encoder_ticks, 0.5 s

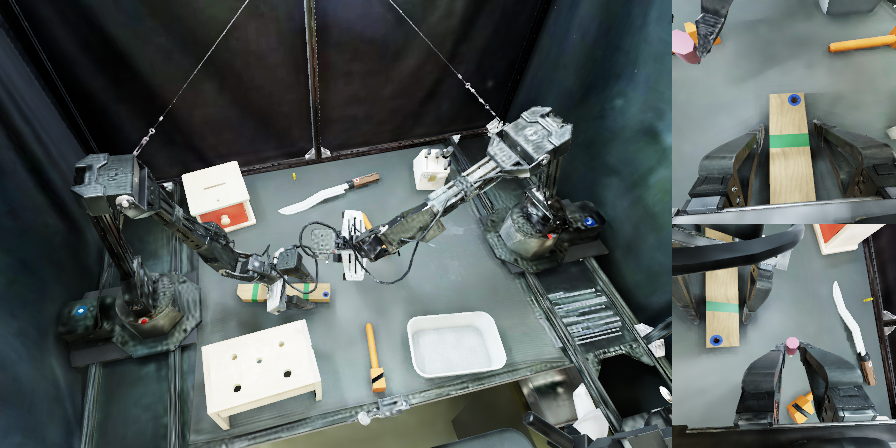R joints 10 21 6 -49 50 45, 27 45 99, 51 44 -74, 86 -20 47, 13. L joints 3 6 63 22 -35 -8, -27 109 15, -18 -77 -61, -97 24 -1, 57. Camera -510 150 905, 60 -13 -79, -22 -97 -1
2167,2288,2120,1487,2614,2561,13,2079,2118,2768,2297,1654,1960,57

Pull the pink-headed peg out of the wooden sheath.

2091,2282,2117,1638,2615,2155,0,2079,2118,2768,2297,1654,1960,58
